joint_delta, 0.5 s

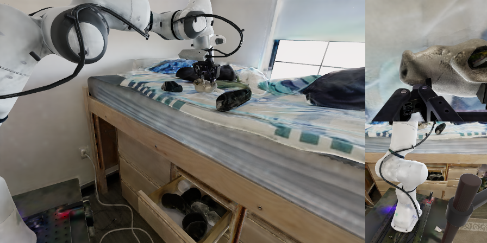R joints 3 34 12 -60 -7 112 0, 786 141 17, 30 5 -95, -21 98 -1, 54. Camera 202 -506 177, 53 75 -39, 83 -55 6

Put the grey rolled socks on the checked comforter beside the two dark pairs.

R496487500456502530500460
